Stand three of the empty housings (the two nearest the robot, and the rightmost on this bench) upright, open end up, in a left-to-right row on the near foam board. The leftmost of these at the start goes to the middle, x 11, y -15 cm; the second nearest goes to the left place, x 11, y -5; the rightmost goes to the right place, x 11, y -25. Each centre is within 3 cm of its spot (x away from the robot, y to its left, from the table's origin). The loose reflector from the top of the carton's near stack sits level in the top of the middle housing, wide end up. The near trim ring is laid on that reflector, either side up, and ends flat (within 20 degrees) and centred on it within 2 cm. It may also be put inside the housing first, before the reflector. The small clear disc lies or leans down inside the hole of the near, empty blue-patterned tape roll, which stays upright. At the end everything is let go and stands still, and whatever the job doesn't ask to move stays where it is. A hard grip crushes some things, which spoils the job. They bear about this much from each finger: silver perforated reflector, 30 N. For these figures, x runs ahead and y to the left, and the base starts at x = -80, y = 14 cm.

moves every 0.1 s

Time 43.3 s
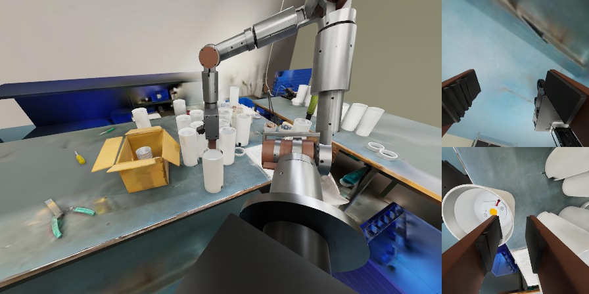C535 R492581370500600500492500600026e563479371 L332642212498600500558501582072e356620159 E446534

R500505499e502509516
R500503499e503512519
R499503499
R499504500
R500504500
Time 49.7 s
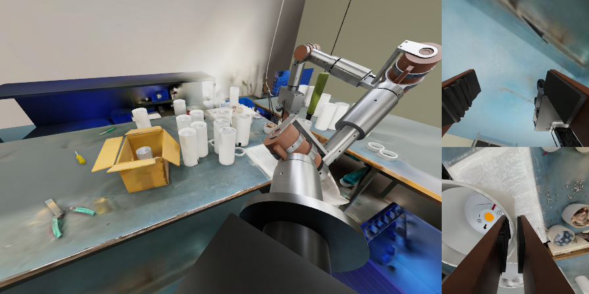C534 R579581425500600500493500600008e628526367 L332642212498600500558501582072e356620159 E446534

hold
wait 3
R500502500
R500504500499500499493
R500504500
R500504501
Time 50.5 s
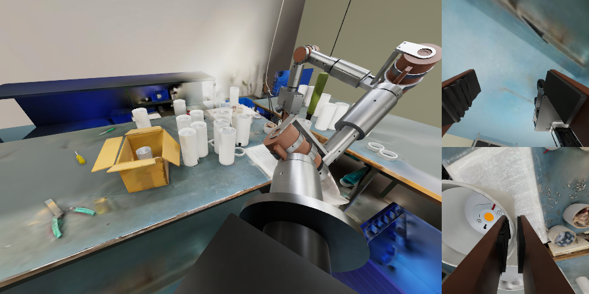C534 R579582425501600500492500600008e628526368 L332642212498600500558501582072e356620159 E446534

R501503501
R501503500
R500503500
R500502500
R500502500
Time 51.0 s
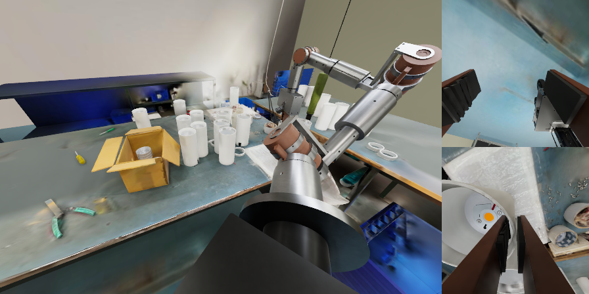C534 R580583425501600500493500600008e628527368 L332642212498600500558501582072e356620159 E446534

R500502500
R500502500
R500503500
R500503500
R500502500
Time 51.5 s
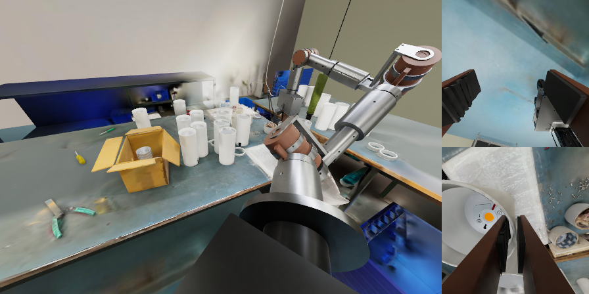C534 R580585425501600500492500600008e628527368 L332642212498600500558501582072e356620159 E446534

R500502500
R501502500
R500503499
R500502500
hold
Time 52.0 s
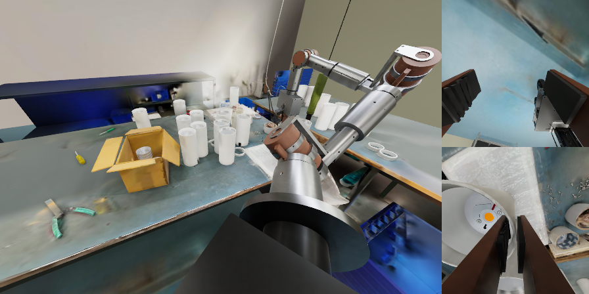C534 R580585425501600500492500600008e628528368 L332642212498600500558501582072e356620159 E446534

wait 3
R500500500500500500519
R500500500500500500519
R500492500500500500507
R500485500
R500481500
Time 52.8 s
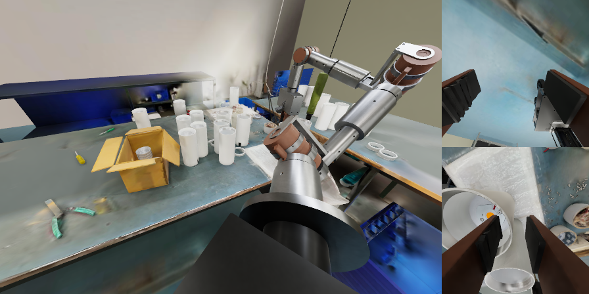C534 R580582425501600500492500600026e628526368 L332642212498600500558501582072e356620159 E446534

R500477500
R500481500
R500485500
R500492500
hold
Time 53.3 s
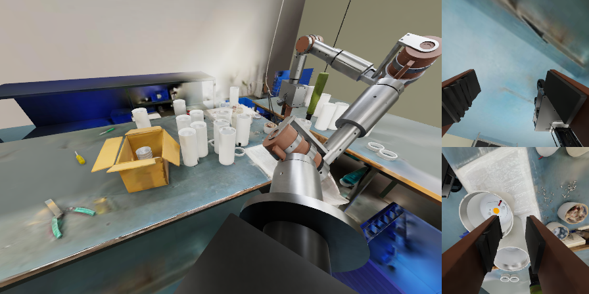C534 R579574425500600500492500600026e625521368 L332642212498600500558501582072e356620159 E446534

hold
hold
R497498501500501500500e498496500
R487494502502503500500e492486501
R473489503503506499500e485474501
R459486502504508499500e475463503
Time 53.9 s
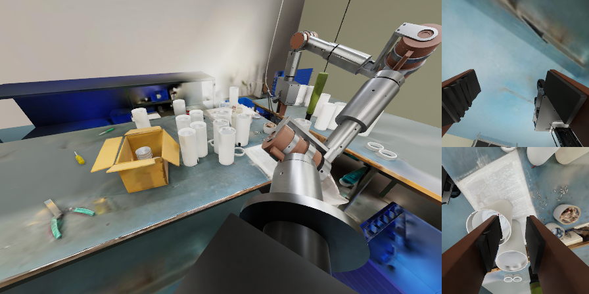C535 R570570426500600503500497600026e620514368 L332642212498600500558501582072e356620159 E446534

R448487500504510499500e466457503
R438491497502511499500e457454506
R431498492500511500500e449456509
R427507487499511500500e444460510
R430515483498511499500e442467511
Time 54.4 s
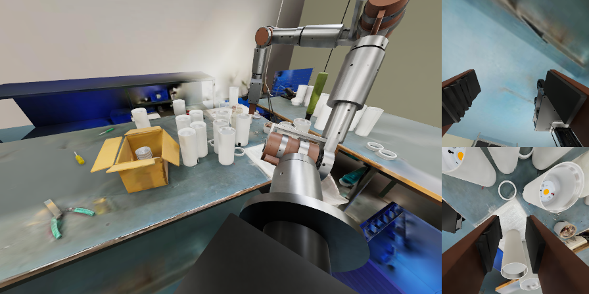C535 R533569422499600506522494597026e596492372 L332642212498600500558501582072e356620158 E446534

R437520481496511499500e444475511
R447522480495510500500e451483510
R462520483496507499500e462489508
R479513489498504499500e477495505
R493505496e492498502
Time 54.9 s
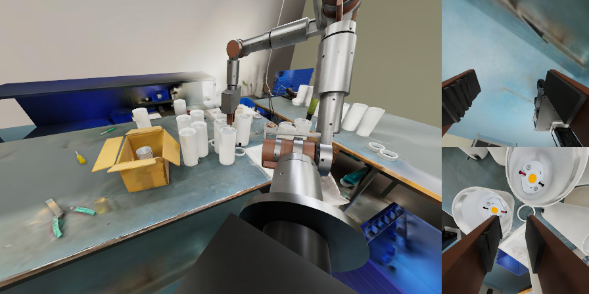C535 R512577414500600500535500594026e576484376 L332642212498600500558501582072e356620159 E446534

hold
hold
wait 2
R500504499
R500507499
R501508499e507511511
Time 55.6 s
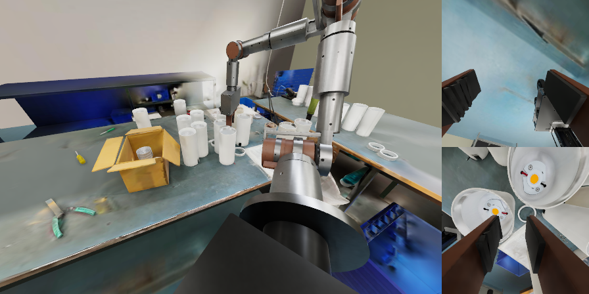C535 R512579414500600500535500594026e576485376 L332642212498600500558501582072e356620159 E446534

R501507499e509513513
R499506499
R500506499
R501505499
R500503500e504508508
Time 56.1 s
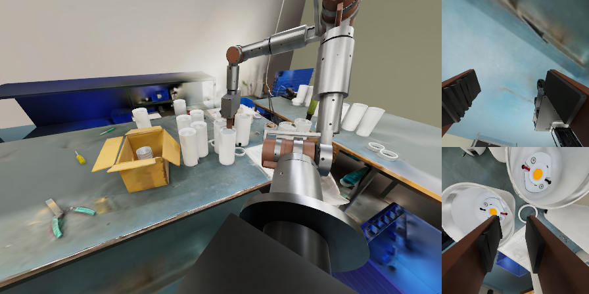C535 R512582413500600500535500594026e578488380 L332642212498600500558501582072e356620159 E446534

R500503500e505509509
R499504499
R500504500
R500503500
R500503500
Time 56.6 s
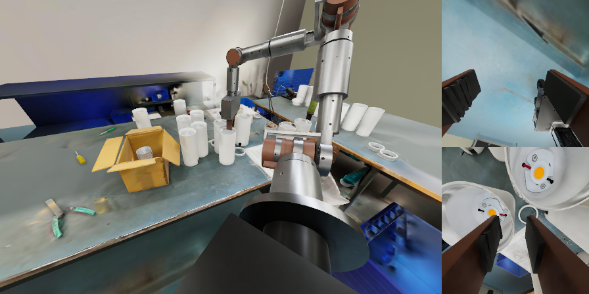C535 R512584413499600500535500594026e580490382 L332642212498600500558501582072e356620159 E446534

R500503500
R500502500
R500502500e502506505
R500503500e502506506
R500503500
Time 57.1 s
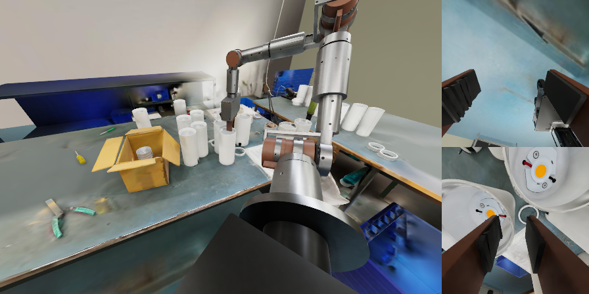C535 R512585413500600500535500594026e580492384 L332642212498600500558501582072e356620159 E446534

R500502500
R500502500
R501503500
R500503500
R500502500
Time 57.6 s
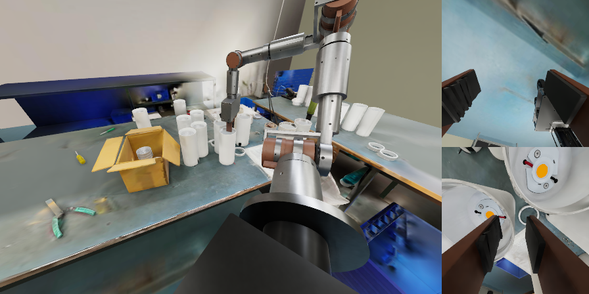C535 R512586413499600500535500594026e580492384 L332642212498600500558501582072e356620159 E446534

hold
hold
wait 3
R500501500500500500474
R500501500500500500474
R500500500500500500494
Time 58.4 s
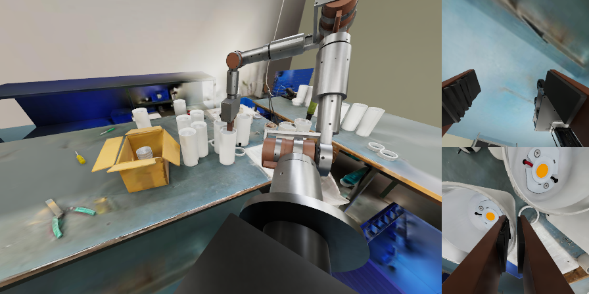C535 R512586413499600500535500593008e580492384 L332642212498600500558501582072e356620159 E446534

R500500500500500500493
R500500500500500500493
R501490499
R501480498
R502479498
R504481496
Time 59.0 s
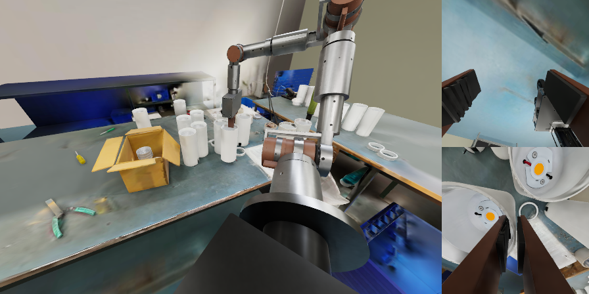C535 R513580412500600499536500593008e581491382 L332642212498600500558501582072e356620159 E446534

R502490497
R500498500
hold
hold
R506498502500499500493e504500498
R524496507501497499493e516501491
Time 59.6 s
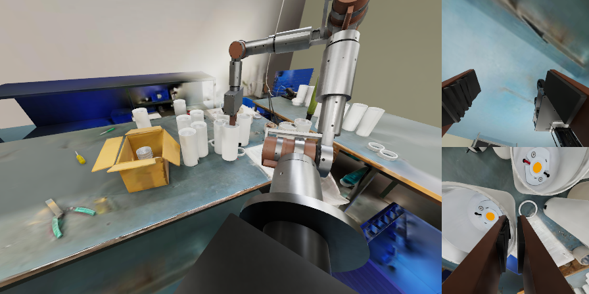C535 R516578412500600500534500594008e585491379 L332642212498600500558501582072e356620159 E446534

R545494511503495499493e532504483
R559495510503494499493e544509476
R566498507501494500493e549515473
R566504502499494501493e550520472
R559509497498495502493e544522474
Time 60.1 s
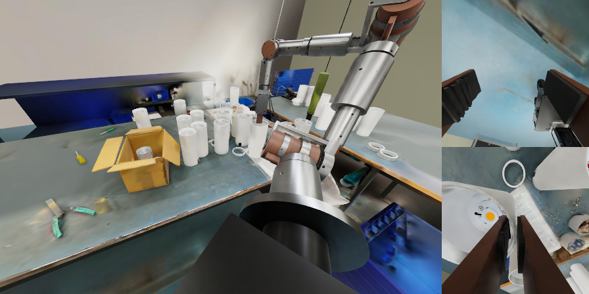C535 R549578416502600501522498598008e606497367 L332642212498600500558501582072e356620159 E446534

R545510494498496502493e535521479
R526508496499497502493e521515488
R509503499e508506495
hold
hold
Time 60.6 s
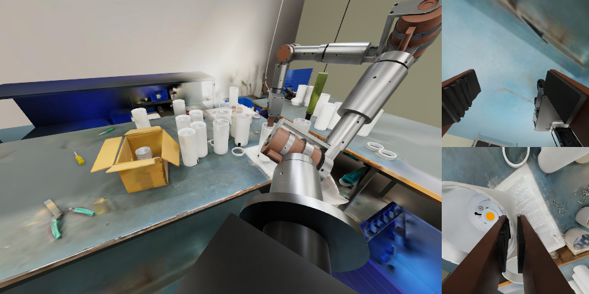C535 R559581414500600500518500598008e615502362 L332642212498600500558501582072e356620159 E446534

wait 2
R500502500
R500504500
R500504500
R500504500500501499493
R501504500
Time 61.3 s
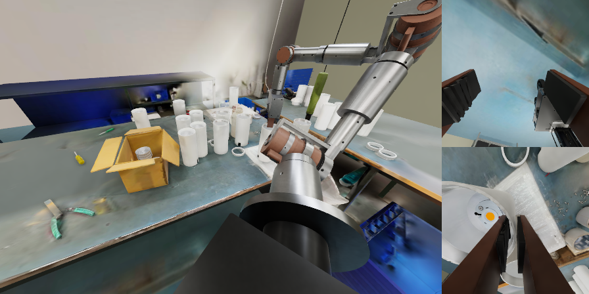C535 R559582414501600500518500598008e615502362 L332642212498600500558501582072e356620159 E446534

R501503500
R500502500
R500502500
R500502500
R500502500
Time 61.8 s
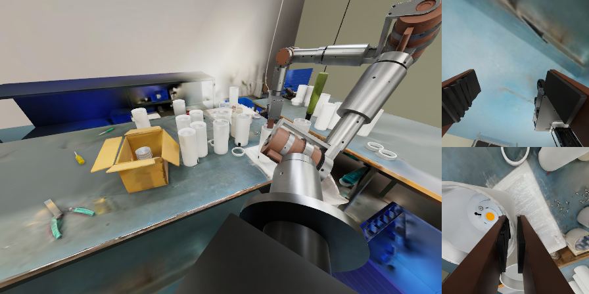C535 R559583414501600500518500598008e615502363 L332642212498600500558501582072e356620159 E446534

R500502500
R500503500
R500503500
R500502500
R500502500
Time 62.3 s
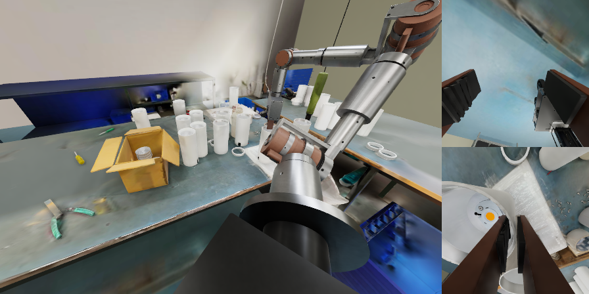C535 R559585414501600500518500598008e615503363 L332642212498600500558501582072e356620159 E446534

R501503500
R501503500
hold
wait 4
R500500500500500500515
R500500500500500500515
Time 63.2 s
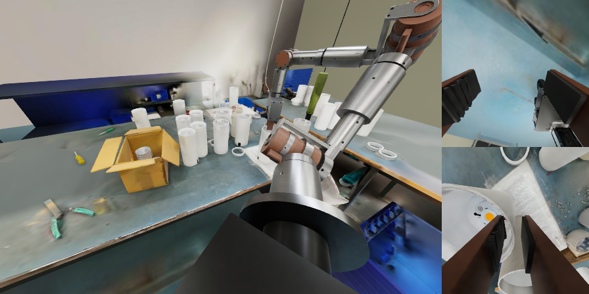C535 R559585415501600500518500598020e616503363 L332642212498600500558501582072e356620159 E446534

R499492500500500500505
R500485500
R500481501
R500477501
R500480500
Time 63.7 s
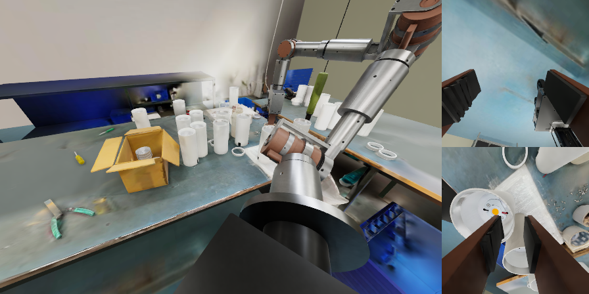C535 R559576414501600500519500598022e614501361 L332642212498600500558501582072e356620159 E446534

R500485500
R500493500
hold
hold
hold
R498497502e497498502
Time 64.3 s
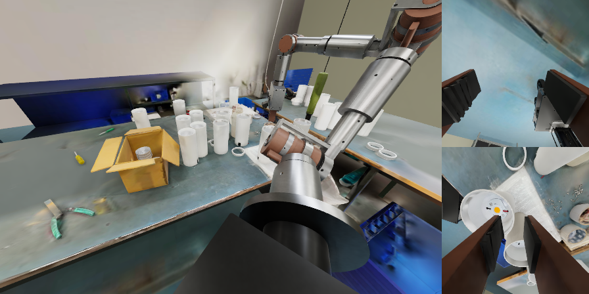C535 R559573415500600500519500598022e613499361 L332642212498600500558501582072e356620159 E446534

R491491506502500499500e491493503
R481483510504501498500e482486506
R470475512505501498500e473480508
R458470514505501498500e464476511
R445468513506500499500e454475514
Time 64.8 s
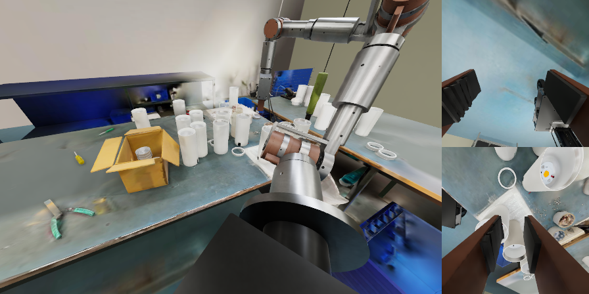C535 R543561421503600508520491598022e599490365 L332642212498600500558501582072e356620159 E446534

R433471510506499499500e446475516
R421475505504499499500e437478520
R410483498502498500500e429484522
R401493489500496501500e425491523
R397504481496496502500e421499523
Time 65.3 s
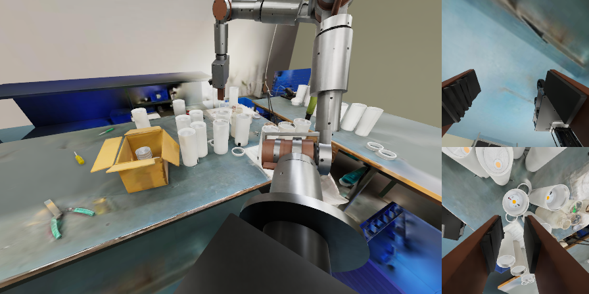C535 R495550419500599513517487598022e564482375 L332642212498600500558501582072e356620158 E446534

R397514472493497502500e419508523
R400524464491497502500e421517522
R407531457488498503500e425525520
R416536454485500503500e430532518
R426538453484501502500e436537515
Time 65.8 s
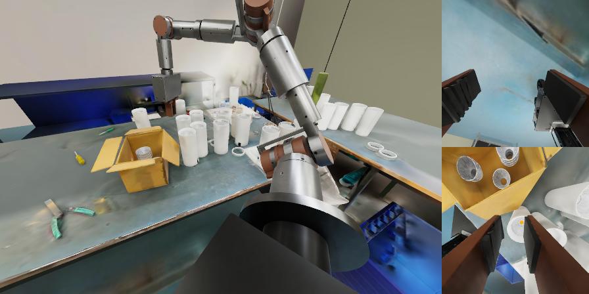C535 R444563397493599491516510598022e525493385 L332642212498600500558501582072e356620158 E445534

R437537454484502501500e443539512
R447535457484502500500e452539509
R458531464485503500500e460537507
R469526471488503499500e471532505
R479518480491503499500e480524503
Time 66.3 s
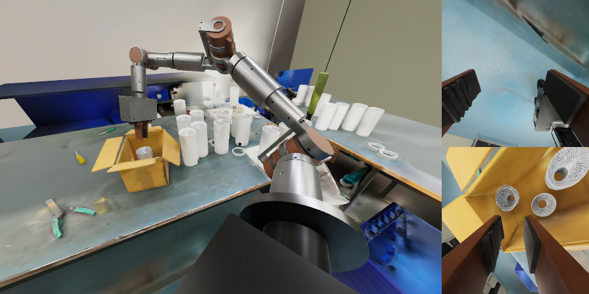C535 R420579378491594466521535591022e503511390 L332642212498600500558501582072e356620158 E445534

R488511488495502500500e489514502
R497505496e497505501
hold
hold
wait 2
R497524498e496512505
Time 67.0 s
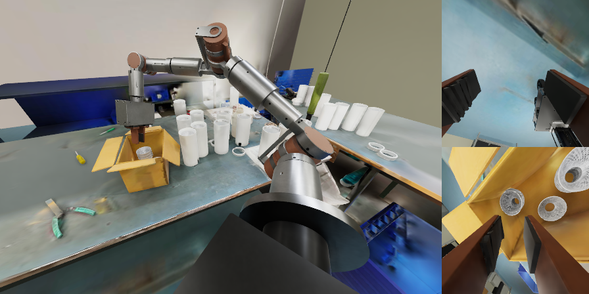C535 R418582375490593464522538590022e500515390 L332642212498600500558501582072e356620158 E445534

R493566491e493531514
R495572488e493535515
R501537493e496519507
R501507498
hold
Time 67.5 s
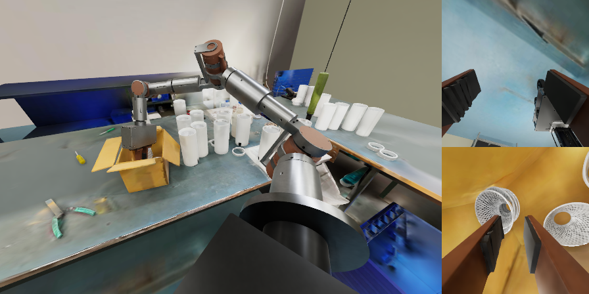C535 R416603372491593464522537590022e499524395 L332642212498600500558501582072e356620158 E445534

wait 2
R500501499
R499502499
R499502499
R500502499
R500502499e499508503
R499503499e499508503
R499503499
R500502499
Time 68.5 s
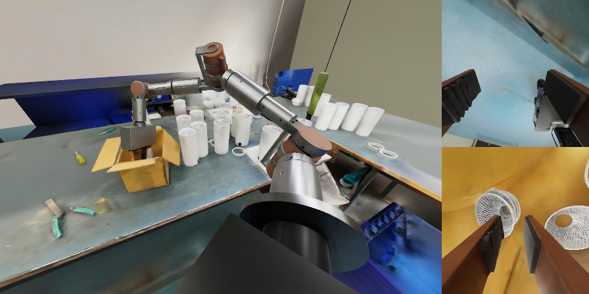C535 R415604372490593464522537590022e498526396 L332642212498600500558501582072e356620158 E445534

R500502499
R500503499
R499503499
R499502499
R500502498499499500500
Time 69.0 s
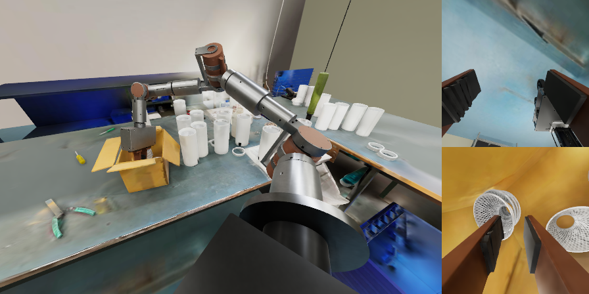C535 R415605371491593463522538590022e498527396 L332642212498600500558501582072e356620158 E445534

R500502498
R499503499
R499502500
R500502499
R500503499
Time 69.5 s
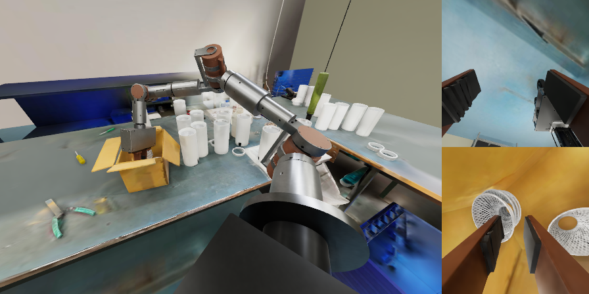C535 R415606371491592463522538590022e498527396 L332642212498600500558501582072e356620158 E445534

R500503499
R500502499
R500503499
R500503499
R500503499
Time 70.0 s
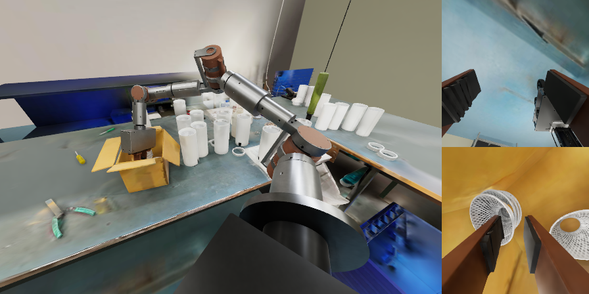C535 R415607370491592463522538590022e498528396 L332642212498600500558501582072e356620158 E445534

R500502499
R500502499
R500503499
R500503499
R500502499
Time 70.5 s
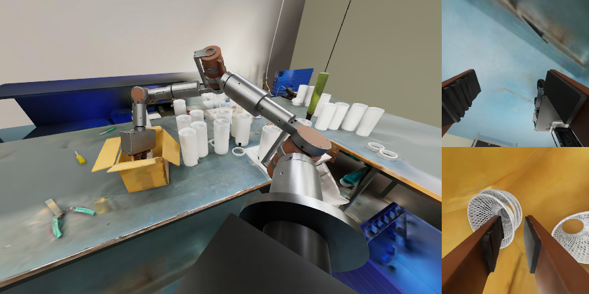C535 R415608370491592463521539590022e497528396 L332642212498600500558501582072e356620158 E445534

hold
hold
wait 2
R500500500500500499485
R500500500500500500485
hold
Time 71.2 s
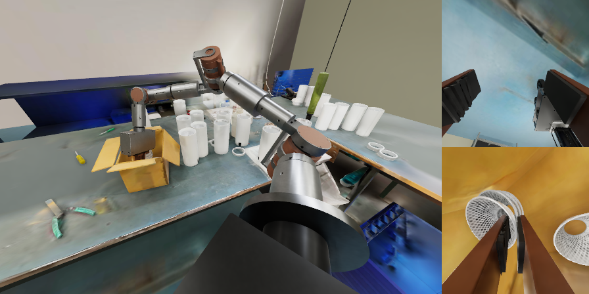C535 R415608369491592462521539590008e497528396 L332642212498600500558501582072e356620158 E445534

hold
hold
hold
R500490500
R500479500
R499466500
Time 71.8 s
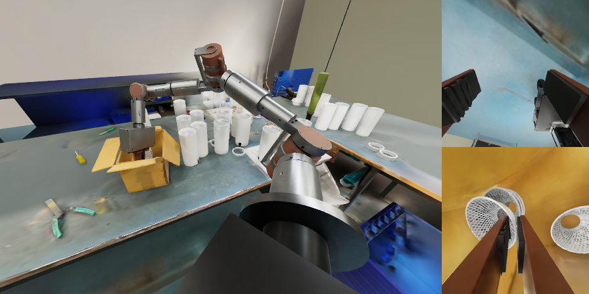C535 R415603370492592463521538590008e498526395 L332642212498600500558501582072e356620158 E445534

R499457500
R498452500
R498450500
R498448499
R498448499
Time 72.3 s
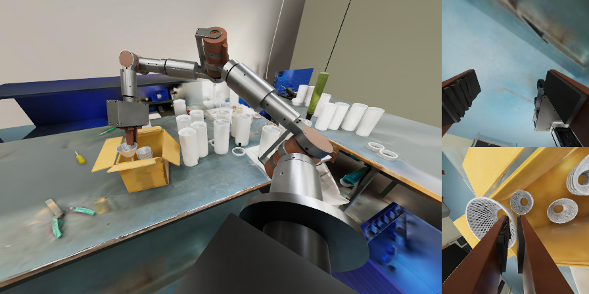C535 R415576370492592463522538590008e497517389 L332642212498600500558501582072e356620158 E445534

R498455500
R498461500
R499470499
R499478499
R499489499
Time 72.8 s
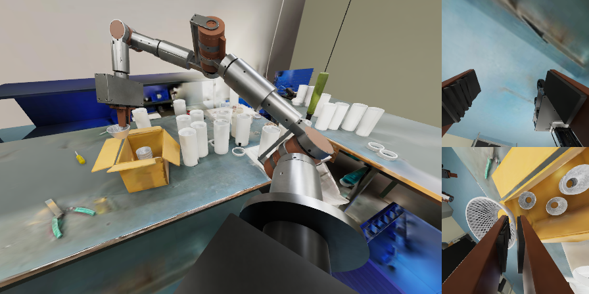C535 R415559370491592463522538590008e494512382 L332642212498600500558501582072e356620158 E445534

R499498499
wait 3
R502499503501500500500e501499499
R508495513503499500500e506494501
R518490526506499500500e514489504
R528485537508499500500e523483507
